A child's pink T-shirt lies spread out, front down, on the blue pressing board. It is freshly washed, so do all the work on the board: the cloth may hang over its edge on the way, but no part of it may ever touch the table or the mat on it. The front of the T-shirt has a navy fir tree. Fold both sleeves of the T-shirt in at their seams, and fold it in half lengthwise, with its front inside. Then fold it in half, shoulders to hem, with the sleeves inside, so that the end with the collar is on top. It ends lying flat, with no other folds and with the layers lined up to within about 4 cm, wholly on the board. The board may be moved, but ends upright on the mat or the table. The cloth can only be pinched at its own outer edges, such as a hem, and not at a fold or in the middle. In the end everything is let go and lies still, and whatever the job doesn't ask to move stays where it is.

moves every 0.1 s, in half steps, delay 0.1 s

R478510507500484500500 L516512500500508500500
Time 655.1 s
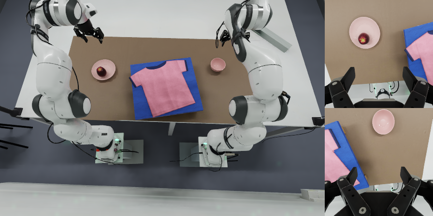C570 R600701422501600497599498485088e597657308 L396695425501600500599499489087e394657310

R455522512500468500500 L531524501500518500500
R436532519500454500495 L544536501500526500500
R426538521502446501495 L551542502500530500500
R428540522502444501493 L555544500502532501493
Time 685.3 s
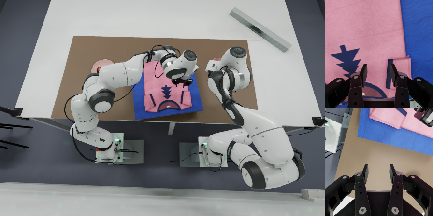C570 R576726368497600503462496592047e604664248 L529753383496600502600504492047e423672333

R562486529494496492500 L557502536497462492500
R571484534497496492500 L555504531498476496500
R577484540498496493500 L553508530500486497500
R559490530498496493500e506488529 L540502521500492500500
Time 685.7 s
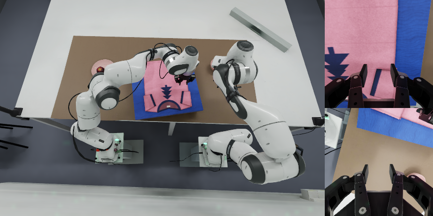C570 R584724373497600501461498592047e603661253 L536756389500600499600500508047e427678338

R556492527498496493500 L535504517502494501500
R550494525498496493500 L527504515503494500500
R549494523498496493500 L524502515504494501500
R535496517498496493500 L519496511504494501500
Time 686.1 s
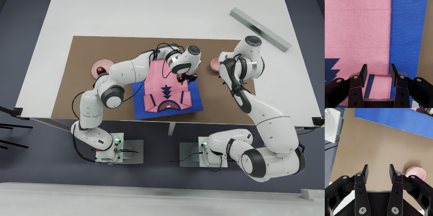C570 R592723377497600501462498592047e604660257 L539759391500600498600500509047e431682341

R534496516498496493500 L519494511504496501500
R531498513498494493500 L519492509504496501500
R532498512498494493500 L516492509504496501500
R531498510498496493500 L515492507504496501500
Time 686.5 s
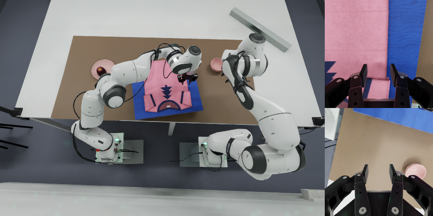C570 R596722380497600501462498592047e604659259 L541761392500600498600500509047e433684341

R529498509498496493500 L515492507503496500500
R526498509498496493500 L513492509503496500500
R526498509498496493500 L513492509504496501500
R525498508499496492500 L515492507504496501500
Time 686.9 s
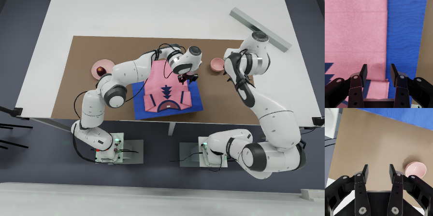C570 R599722382497600501462498592047e604658261 L541762393500600498600500509047e433685342

R520498504499494492500 L513490506504496501500
R514498502498494493500 L512486505504496501500
R513500500500496494500 L512484505504496501500
R511500499500496494500 L509484505504496501500
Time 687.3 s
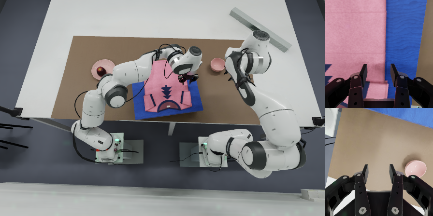C570 R601722383497600501462498592047e604658262 L542763393500600498600500509047e434686342

R511500499500496494500 L509484505504496501500
R510500498500496494500 L509486502
R507500498500496494500 L507492501
R504500498 L504496501
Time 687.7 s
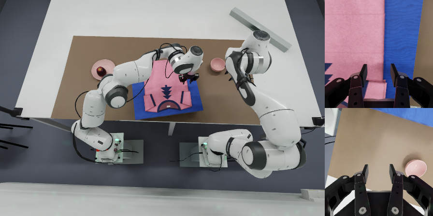C570 R602722383498600501461499592047e604658262 L543761394499600500599501510047e435686342

hold
hold
hold
hold
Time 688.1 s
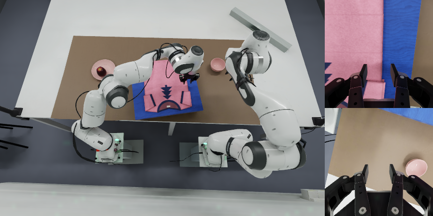C570 R602722383500600500460499592047e604658262 L543761394499600500599501511047e435687342

hold
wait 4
L498514493
L499526489
L500530487
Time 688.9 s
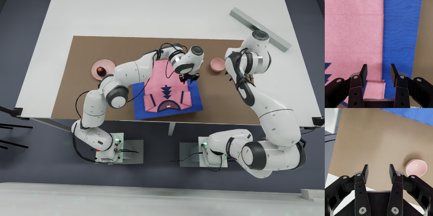C570 R602722382500600500460500592047e604658262 L543761394499600500599501511047e435687342

L502536489
L501536493
L501534496
L500526497
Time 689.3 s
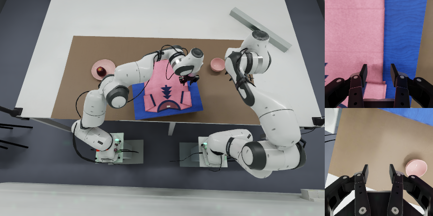C570 R602722382500600500460500592047e604658262 L543765392498600499599502511047e436687342

L500524500
L499524502
L499526502
L499526502
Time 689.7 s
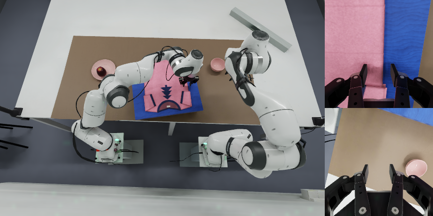C570 R602722382500600500460500592047e604658262 L543767392498600499599502511047e436688342

L500522500501498496460
L500516500501498496460
L500516500503500497460
L498520499500500497471
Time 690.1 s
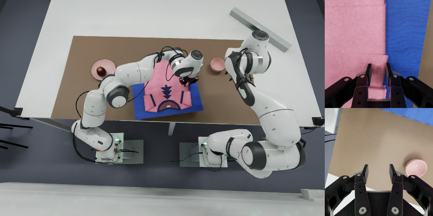C570 R602722382500600500460500592047e604658262 L544768392499600500599501511021e436688343

L493522496500500500488
L493520496500500500488
L493520496500500500489
L493520496
L493520496
L494520495
L494520495
L494520495
L494520495
L494520495
L494520495
L494520495
L494520495
L494520495
L494520495
L488490495
L484458494
L477424493500500497490
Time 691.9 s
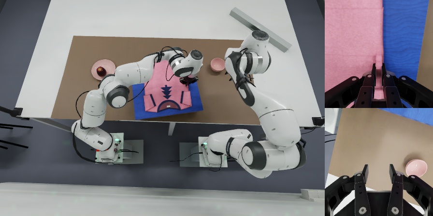C570 R602722382500600500460500592047e604658262 L544767393500600500599500511012e435687342

L468390491500500494490
L452360488499500486490
L439346482499502483490
L416354478500502476490
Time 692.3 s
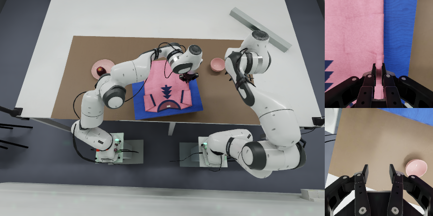C570 R602722382500600500460500592047e604658262 L542754394504600502599495512012e431682340

L400368475502502473490
L390392474504502471490
L380414473507502474490
L380438473507500477490
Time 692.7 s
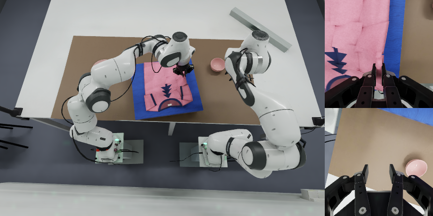C570 R602722382500600500460500592047e604658262 L532732393520598500597480511012e417668329

L385454475510498479490
L412474480510496485490
L415482482512496484490
L414484484509496481490
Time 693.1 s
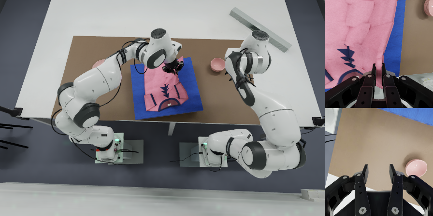C570 R602722382500600500460500592047e604658262 L519724390531595500594469511012e409659310

L404486486510498477490
L394488488511496475490
L391498485512496474490
L392506481511494472490
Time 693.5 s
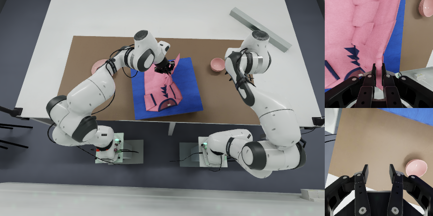C570 R602722382500600500460500592047e604658262 L508721389542591501590458510012e407657294

L398516478511496472490
L403524477510496469490
L409532477511496472490
L412538477509496474490
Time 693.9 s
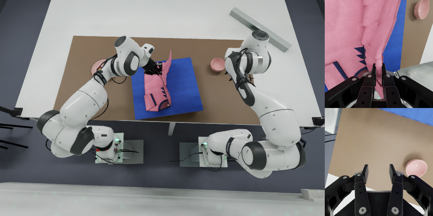C570 R602722382500600500460500592047e604658262 L493723388553585503584447509012e403657281

L416544478508496475490
L422548477508496475490
L426552479508496478490
L429554478508496478490
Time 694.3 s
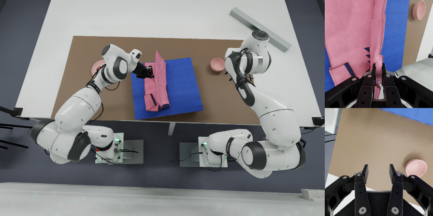C570 R602722382500600500460500592047e604658262 L481731387562578504578438509012e400658274

L433556479508494478490
L438558481508494478490
L442562482510494479490
L446562483510496479490
